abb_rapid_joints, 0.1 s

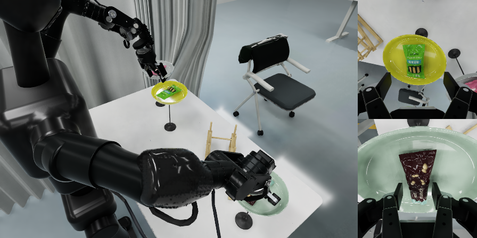R joints 94 -59 -35 65 -68 30 11, 458 -446 254, 50 3 -87, -6 100 0, 48. L joints -139 18 63 -84 -19 -34 22, 441 175 341, 30 -5 -95, -20 97 -12, 87. Camera 41 -600 901, 41 61 -68, 83 -56 0
T_ROB_R: MoveAbsJ [94.1,-58.6,-34.7,65.2,-67.6,29.7,11.4], vmax, fine, tool0;
T_ROB_R: g_MoveTo 47.6;
T_ROB_L: MoveAbsJ [-139.1,17.8,63.3,-84.5,-19.4,-34.2,21.7], vmax, fine, tool0;
T_ROB_L: g_MoveTo 87.0;

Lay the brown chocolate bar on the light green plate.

T_ROB_R: MoveAbsJ [95.7,-59.3,-34.6,65.7,-67.9,31.5,11.5], vmax, fine, tool0;
T_ROB_R: g_MoveTo 48.9;
T_ROB_L: g_MoveTo 87.4;
